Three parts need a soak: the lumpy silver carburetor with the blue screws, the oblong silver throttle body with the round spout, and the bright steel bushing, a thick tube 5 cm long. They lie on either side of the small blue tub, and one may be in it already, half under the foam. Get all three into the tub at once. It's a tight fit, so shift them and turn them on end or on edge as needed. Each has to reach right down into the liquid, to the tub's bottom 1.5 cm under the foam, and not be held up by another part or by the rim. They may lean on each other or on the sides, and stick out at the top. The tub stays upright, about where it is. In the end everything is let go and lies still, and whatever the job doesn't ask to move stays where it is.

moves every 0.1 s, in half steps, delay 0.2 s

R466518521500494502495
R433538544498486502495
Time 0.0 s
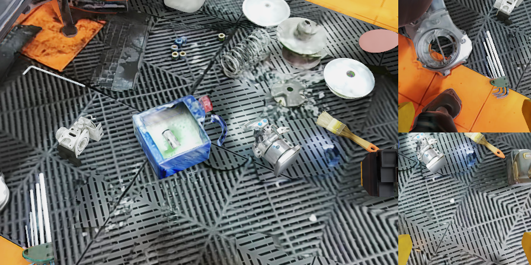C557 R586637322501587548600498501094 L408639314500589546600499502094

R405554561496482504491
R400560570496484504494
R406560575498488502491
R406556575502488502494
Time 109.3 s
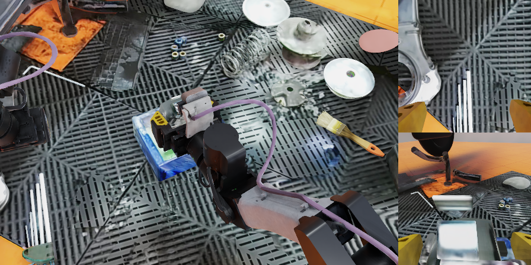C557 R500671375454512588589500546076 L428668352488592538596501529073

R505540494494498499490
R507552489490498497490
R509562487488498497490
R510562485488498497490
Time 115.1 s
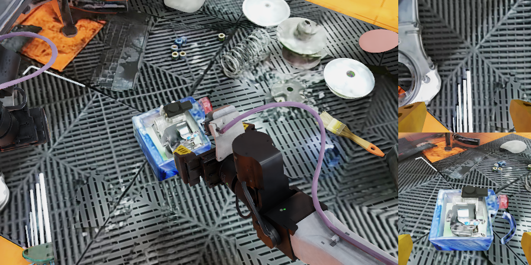C557 R514666353457543580588501547093 L428668352488592538596501529073

R511532475483500488500
R508528477485500488500
R508524479485500488500
R508524479485500490500
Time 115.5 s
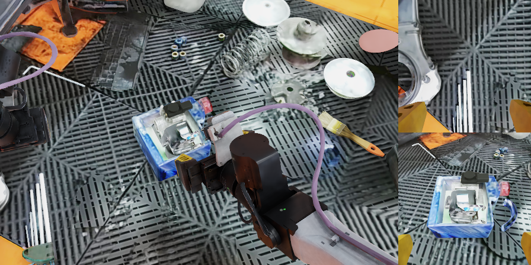C557 R515669351458548577588501547093 L428668352488592538596501529073

R508524479485500490500
R506522480487500491500
R506522480487500491500
R508522481487500491500
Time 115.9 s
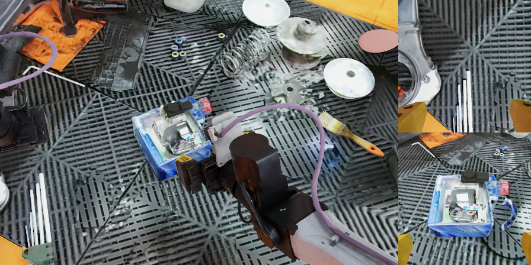C557 R515670351458548577588501547093 L428668352488592538596501529073

R508522481487500491500
R508522481487500491500
R506522480487500491500
R508522481487500491500
R506520480487500491500
R506518482489498491500
R506516482489498491500
R504516482491498491500
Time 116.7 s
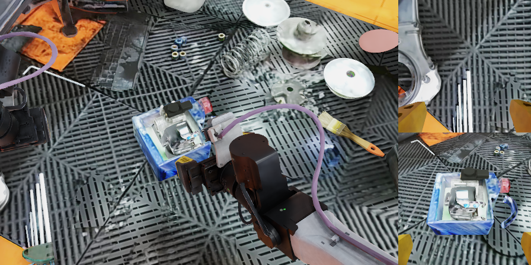C557 R515671351459550577588501547093 L428668352488592538596501529073

R506514484491500491500
R506514484491500493500
R504514484491498493500
R504514484491498493500
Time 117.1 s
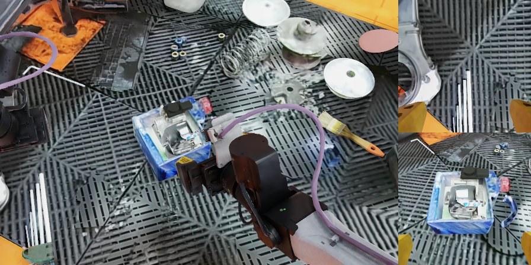C557 R515671350459550576588501547093 L428668352488592538596501529073

R504514484491498493500
R504514484491500493500
R506514484491500491500
R506514484491500491500
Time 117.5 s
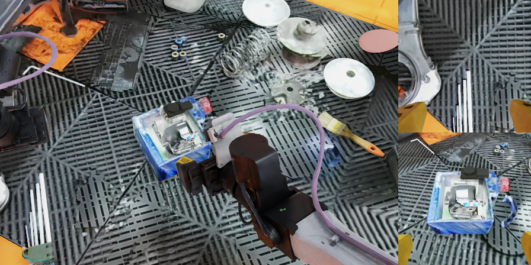C557 R515671350459550576588501547093 L428668352488592538596501529073

R504514484491498493500
R504514484491498493500
R504514482491498493500
R506514484491500493500
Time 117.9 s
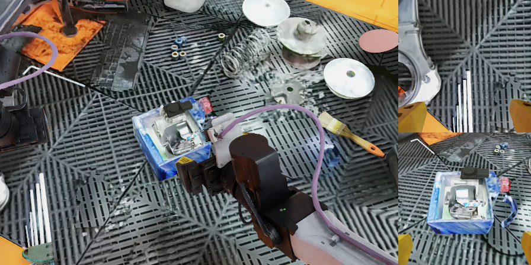C557 R515671350459550576588501547093 L428668352488592538596501529073

R506514484491500491500
R504514484491500491500
R504514484491498493500
R504514482491498493500
R504514482491498493500
R506514484491500491500
R506514484491500493500
done
